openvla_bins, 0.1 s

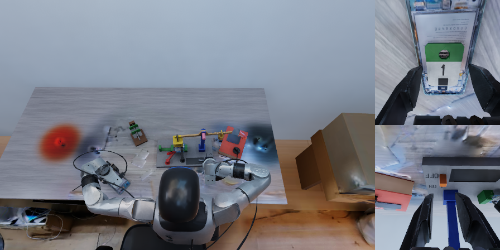R 99 176 1022, 1 0 100, -100 3 1, 27. L -377 260 1044, 0 49 87, -65 66 -38, 60. Camera 1049, -2 -50 -87

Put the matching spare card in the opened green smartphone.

128 128 128 128 128 128 84 128 127 127 128 128 128 190
